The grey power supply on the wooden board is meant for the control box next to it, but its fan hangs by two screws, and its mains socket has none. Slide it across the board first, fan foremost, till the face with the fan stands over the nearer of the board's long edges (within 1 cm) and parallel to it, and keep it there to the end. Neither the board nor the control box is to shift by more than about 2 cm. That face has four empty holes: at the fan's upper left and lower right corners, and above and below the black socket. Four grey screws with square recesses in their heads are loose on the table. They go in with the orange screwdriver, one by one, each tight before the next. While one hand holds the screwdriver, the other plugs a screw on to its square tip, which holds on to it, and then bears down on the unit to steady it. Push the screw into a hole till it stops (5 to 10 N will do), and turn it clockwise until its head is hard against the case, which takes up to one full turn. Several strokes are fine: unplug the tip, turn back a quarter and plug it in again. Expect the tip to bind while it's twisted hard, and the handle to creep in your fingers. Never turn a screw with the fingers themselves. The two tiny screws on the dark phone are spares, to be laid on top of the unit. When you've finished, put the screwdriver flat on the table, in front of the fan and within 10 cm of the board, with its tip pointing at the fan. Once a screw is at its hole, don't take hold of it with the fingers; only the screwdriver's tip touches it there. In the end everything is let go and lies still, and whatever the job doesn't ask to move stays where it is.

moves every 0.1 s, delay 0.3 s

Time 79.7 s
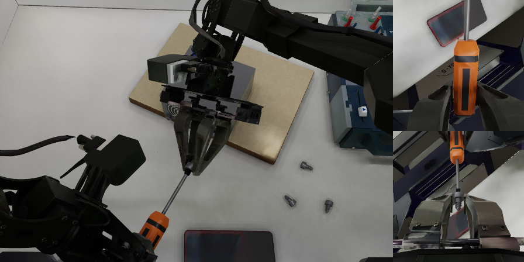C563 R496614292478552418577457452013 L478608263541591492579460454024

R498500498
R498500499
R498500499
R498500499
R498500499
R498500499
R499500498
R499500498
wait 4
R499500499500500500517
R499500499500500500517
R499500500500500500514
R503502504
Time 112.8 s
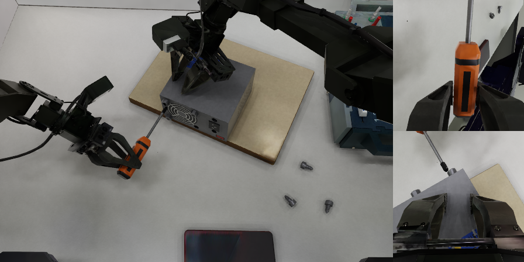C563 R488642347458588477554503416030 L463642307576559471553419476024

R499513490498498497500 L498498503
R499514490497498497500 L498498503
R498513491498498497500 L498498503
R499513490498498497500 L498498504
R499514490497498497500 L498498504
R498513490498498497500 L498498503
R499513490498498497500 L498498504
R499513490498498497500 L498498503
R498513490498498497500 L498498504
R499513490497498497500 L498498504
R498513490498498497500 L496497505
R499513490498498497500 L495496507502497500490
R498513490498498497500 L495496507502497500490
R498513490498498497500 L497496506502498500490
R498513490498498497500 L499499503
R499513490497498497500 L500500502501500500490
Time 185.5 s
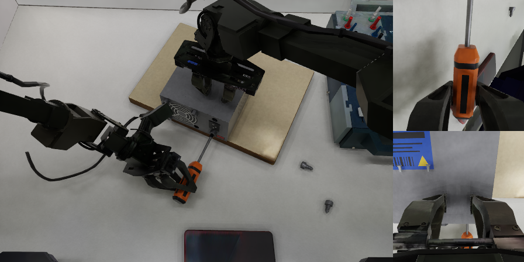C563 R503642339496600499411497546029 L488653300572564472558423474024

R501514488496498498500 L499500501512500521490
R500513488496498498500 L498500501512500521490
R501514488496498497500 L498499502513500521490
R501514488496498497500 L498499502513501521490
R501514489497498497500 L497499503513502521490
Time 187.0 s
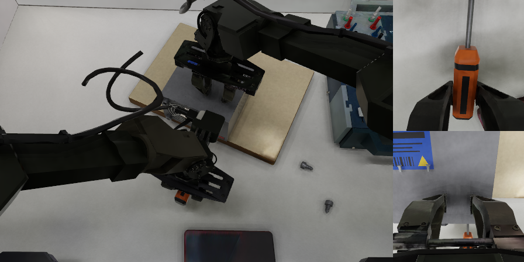C563 R503642339496600499411497546029 L491654298492599508591510460024

R501514488496498498500 L499498503511502522490
R501514488496498498500 L499498503511502522490
R501514488496498497500 L499498504512502522490
R501515488496498497500 L499497503512502522490
R501514488496498498500 L499498503509502515490
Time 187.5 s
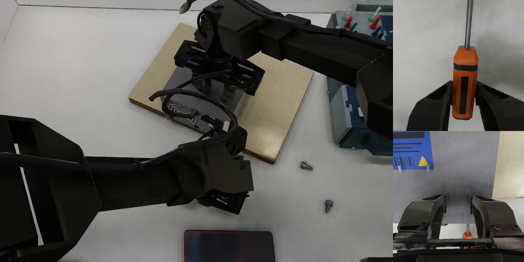C563 R503642339496600499411497546029 L492655298462590523582544463024

R501514488496498497500 L499498503505502507490
R501514488496498497500 L499498503503502503490
R501514488496498498500 L499498503502501502490
R500513488497498498500 L500498503
R501514488496498497500 L500498503
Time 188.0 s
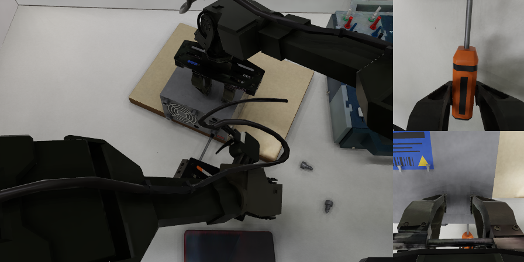C563 R503642339496600499411497546029 L492655298444577531570564468024

R501514488496498497500 L500498502
R501514488496498497500 L500498502
R501514488496498498500 L500498503
R501514488496498498500 L500498503
R501514488496498497500 L500498502
R501514488496498497500 L500498502
R501514489497498497500 L500498502
R500513488497498498500 L500498503
R501514488496498498500 L499498503
R501514488496498497500 L499499502499501495490
R501514488496498497500 L500499501497502489490
R501514488496498497500 L500498500495501487490
R501514488496498498500 L500497500495501488490
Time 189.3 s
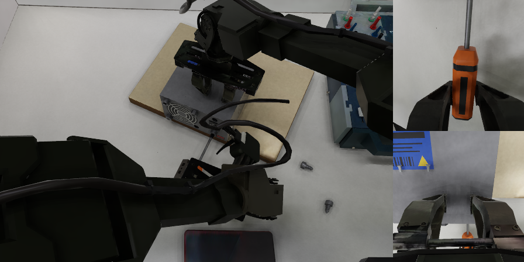C563 R503642339496600499411497546029 L492655298443576531569565469024

R500513488497498498500 L498497497497501492490
R501514488496498497500 L497497495499501496490
R503503492496498497500 L494497490
R504493495496498498500 L493496488
R505479496497500498500 L492497485
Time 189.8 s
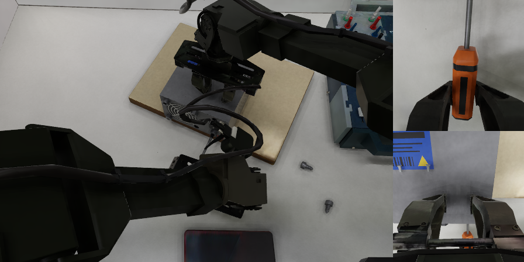C563 R503642339496600499411497546029 L492655298455585527578552465024

R504466499 L493497483
R503459501500502501500 L494497483
R511467500501509503500 L497488484496500493490
R520480499501517504500 L499480486491499487490
R526494495500521504500 L501475488489498482490
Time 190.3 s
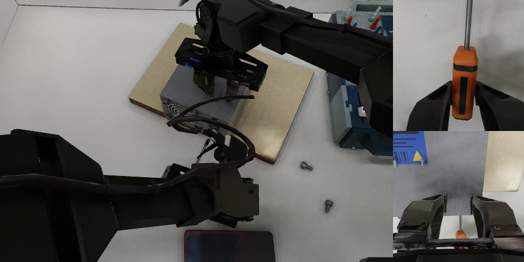C563 R505637337500600493411503546030 L489655293455585526578552465024

R528504492499522504500 L499474489488497482490
R527509490499521504500 L499474489487497482490
R526509489499521504500 L499475488487497482490
R527510487499521503500 L500475489487496481490
R526510487499522503500 L499475488487497482490
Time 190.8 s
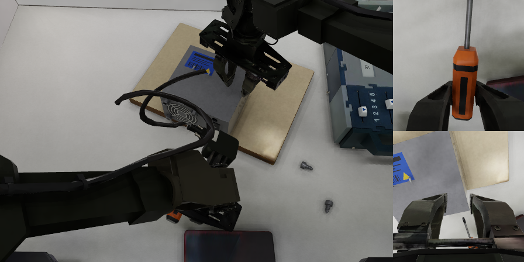C563 R513632337493600494427499568030 L489646288473596512587529460024

R526511486499522503500 L499475488487497482490
R526512484499522503500 L499476488487496482490
R525512483499521503500 L499475489487496482490
R525512482498521503500 L498475489487496482490
R524512480498522503500 L499476489487496482490
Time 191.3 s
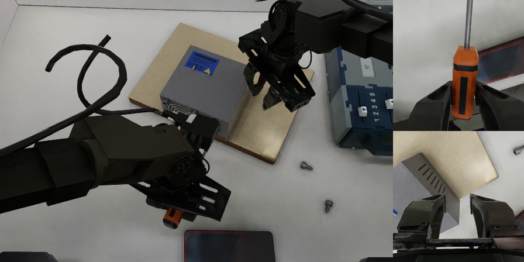C563 R524637334487599497455497589030 L489634284501600492592496461024

R524512479498522503500 L499476489487496482490
R523513478498522503500 L498476489486497482490
R523513478498522502500 L498476489486497482490
R523514477498522502500 L498476490486496482490
R522514476498521502500 L499476490486496482490
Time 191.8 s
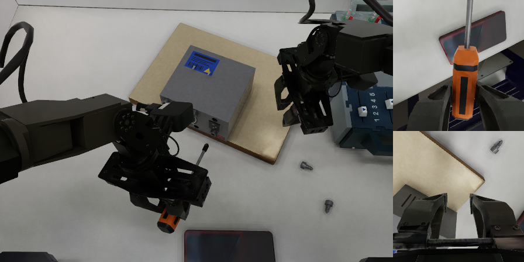C563 R535641328482598501488497599030 L487622281529592474588464469024

R522515474497521502500 L499476490486497482490
R521515473497522502500 L498476490486497482490
R518521474497520502500 L498478490487497483490
R513523478498516502500 L499481492488497485490
R511523480498513501500 L499485493490498487490
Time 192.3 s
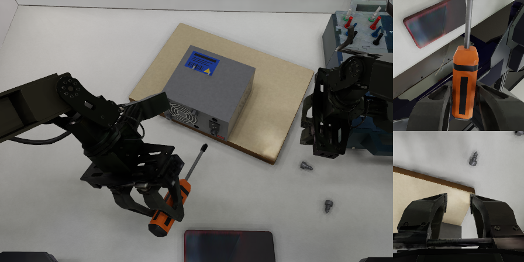C563 R544646321480598506523499597030 L485611279553574459575437483024

R506517484497508500500 L499491495494499492490
R503517489497504500500 L499493495495499494490
R501519490497501500500 L500494495495499494490
R500519490497500500500 L500494496495499493490
R500517490497500500500 L500495497496499494490
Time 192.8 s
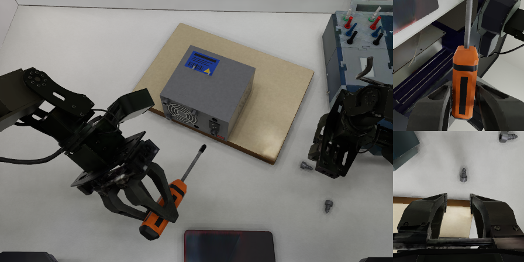C563 R549651317480597511542499591030 L484604277566557451563423495024

R500516490497500499500 L500496497496499495490
R500516490497500499500 L499497497496499495490
R499516489496499499500 L499496497496500495490
R499515489496499500500 L500496497496499495490
R499512489497499500500 L500499498497499497490
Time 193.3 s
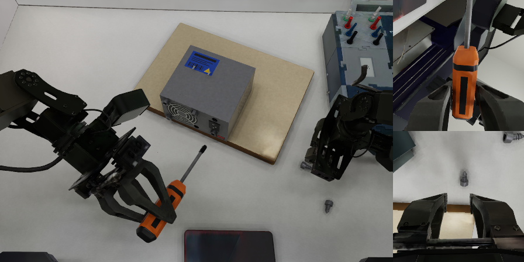C563 R549656317479597511544499590030 L483602276571549449557418500024

R499509489
R500507489 L501502499
R500507488497499499500 L501502499
R500506489496499499500 L501502499
R499506488496499500500 L501502499
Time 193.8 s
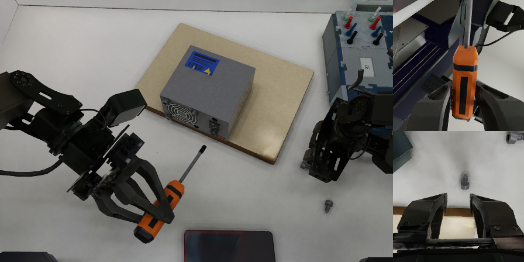C563 R549659318479597511545499590030 L483600276573546448554416502024

R499507488497499500500 L500502499
R499507490497499500500 L501502499
R500506489497499499500
R500506489497498499500 L500502499
R500506490497499499500
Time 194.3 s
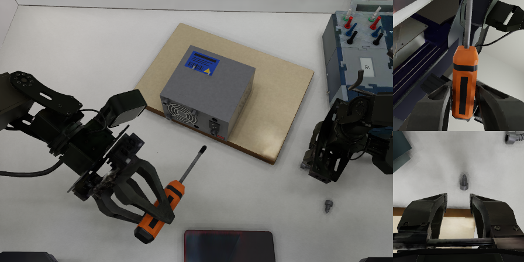C563 R549659317479597511545500589030 L483600276573545448554416503024

R499506490497499500500
R499506490497499500500
R499506490497499500500
R500506489497499499500
R500506489497499499500
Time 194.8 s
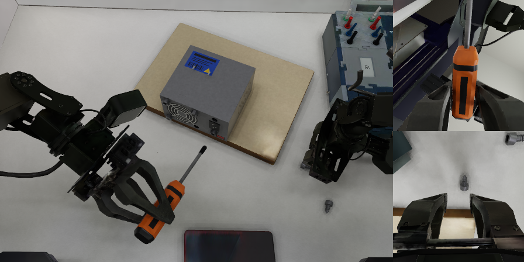C563 R549659317480597511545499590030 L483601275573545448554416503024

R499506490497499499500
R499506489497498500500
R499506490497498500500
R498513486496499500500
R497520481495499499500
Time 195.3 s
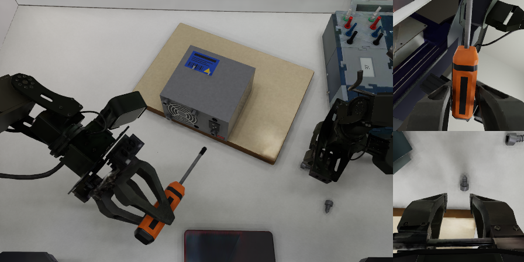C563 R549659317480597511545499589030 L483601275573544448554416503024

R497520481495498499500
R497519483495498499500
R497518486496498499500
R497516487497498499500
R497514489497498500500
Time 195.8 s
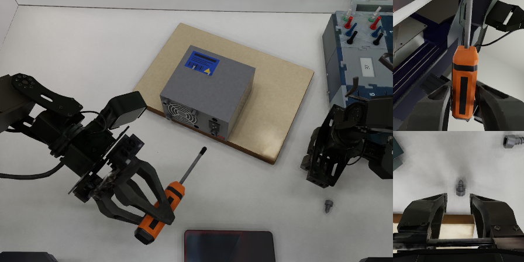C563 R549663316480598509545501589030 L483601275573544448553416503024

R497514491497498500500
R498512491
R498509495499499500500
R497507498
R498505497
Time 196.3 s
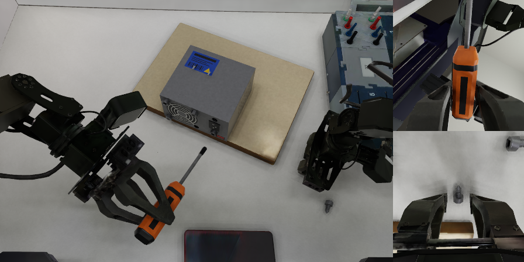C563 R548667315480598508544502590030 L483601275573544448553416503024

R498504496
R498504495
R498504493
R498504494
R498504494
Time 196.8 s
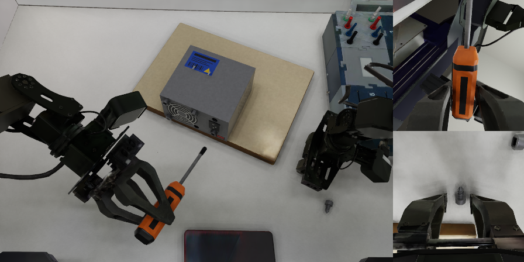C563 R548668316480597509545501590030 L483601275573544448553416503024

R498504494
R499503493
R499503493
R499503493
R499503493
R499503493
R498503494
R498503494
R499503495
R500502496
R500502496
R500502496
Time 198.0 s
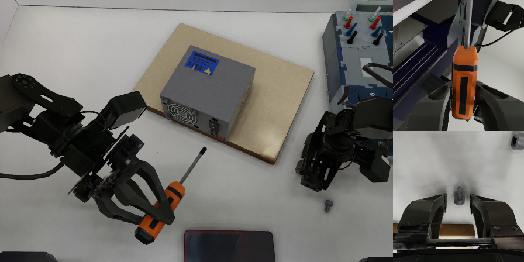C563 R548669316480598508544502590030 L483601275573544448553416503024

R500502496
R500502496
R500502496
R500502496
R500501497
R500501497
R500501497
R500501497
R500501498
R501501498
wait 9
R500500500500501500470
R500500500500501500470
R500500500500501500483
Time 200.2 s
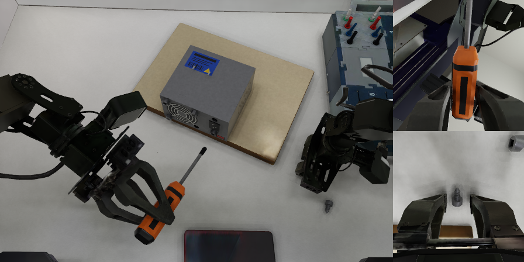C563 R548669315480598507543502590030 L483601275573544448553416503024

R500500500500500500487
R500500500500500500487
R500500500500501500487
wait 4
R497480499500500501490
R496460497499500502490
R484459492498497507490
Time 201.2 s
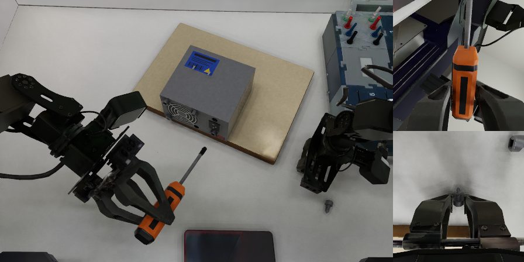C563 R548669315480598508544502590014 L483601275573544448553416503024

R473468487496496512490
R476481489497497511490
R473484490498497513490
R468483490498497516490
R476487493498498512490
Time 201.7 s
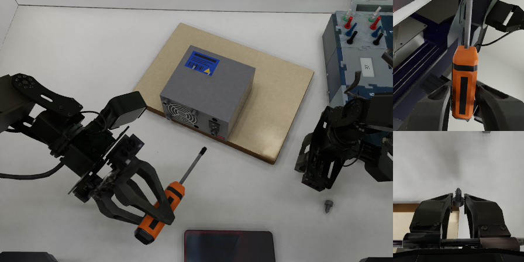C563 R542657311471596503541510590014 L483601275573544448553416503024

R475485494499498513490
R470481495500497516490
R464476495502497519490
R463473497503498520490
R476481499515479514490
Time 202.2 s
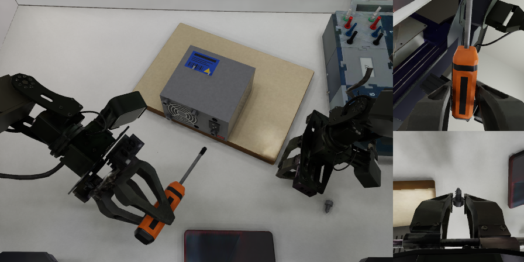C563 R531652307453588498534521592014 L483601275573544448553416503024

R488489501529461507490
R496495502537453503490
R498497502539450502490
R498497502539450502490
R499497503539450502490
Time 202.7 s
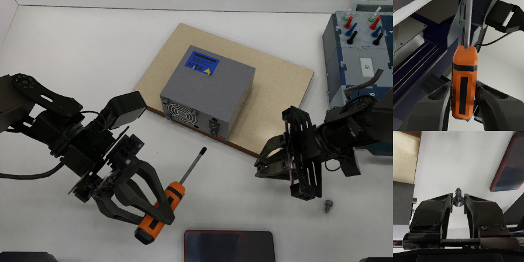C563 R521645304437578496497503600014 L483601275573544448553416503024

R487486503528469509490
R474474503515488516490
R468466505509498521490
R467462507510499522490
R470460509511500522490
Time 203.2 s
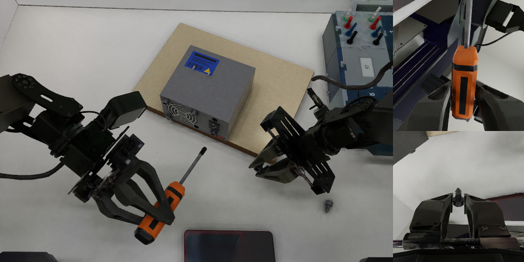C563 R518642302434575494440453564014 L483601275573544448553416503024

R473459511512502521490
R477458512513503521490
R479457513514503520490
R480461507512503517490
R481467500510503514490
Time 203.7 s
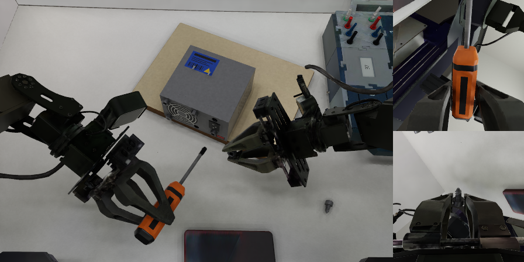C563 R506627305414552503458428555014 L483601275573544448553416503024

R486478496507502509490
R492487496504501505490
R496492499503501502490
R497493499
R497493499
